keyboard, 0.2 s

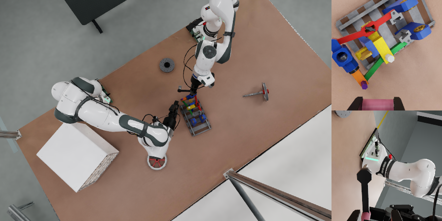R 57 1120 245, 34 32 89, -13 -92 38, 33. L 158 1161 337, -12 94 -30, -13 -32 -94, 34. Camera 1466, -1 98 18, 100 1 0

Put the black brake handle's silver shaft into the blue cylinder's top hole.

R> x1 L> a7 r13 s7 k1 q1 x34
